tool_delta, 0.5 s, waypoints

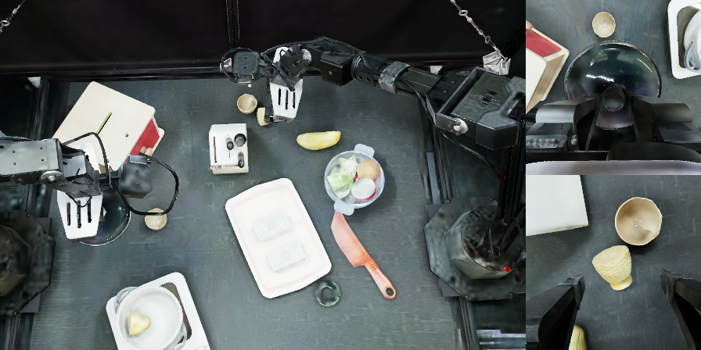R 24 948 528, -36 93 4, 7 -2 100, 62. L -277 831 257, 0 100 0, 16 0 -99, 25. Camera 1007, 1 93 36, 100 -1 0

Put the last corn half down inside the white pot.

R491493532502498499500 L500500500500500500475
